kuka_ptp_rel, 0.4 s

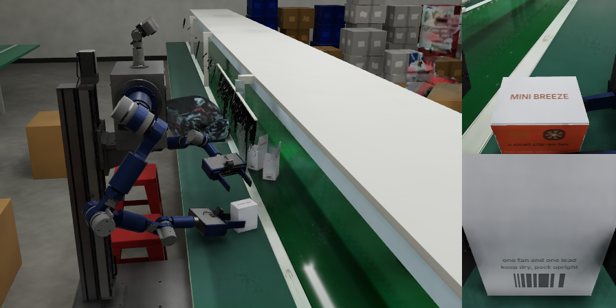R joints -127 76 68 -98 20 -20 -20, 336 -153 37, 92 33 -21, 34 -94 0, 62. L joints -79 -97 143 -108 -22 39 36, 349 -104 163, 33 -91 -26, -94 -34 0, 85. Camera 84 -1768 902, 13 93 -34, 99 -14 0

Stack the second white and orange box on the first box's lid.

R: GRIP(57.8)
L: PTP_REL {A1 3.94, A2 1.51, A3 -3.65, A4 -3.33, A5 -0.05, A6 -0.27, A7 -0.96}
L: GRIP(86.0)
